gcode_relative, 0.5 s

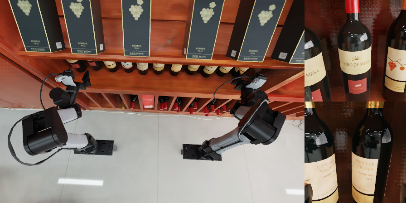R 411 -520 162, 99 -16 1, -16 -99 0, 90. L 373 386 175, 100 -8 0, -8 -100 0, 90. Camera -10 -14 837, 33 0 -94, 5 -100 1

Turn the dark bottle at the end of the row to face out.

T1 G91 G1 X7.6 Y-18.6 Z-0.4 A-0.2 B0.2 C-0.5 S91.1
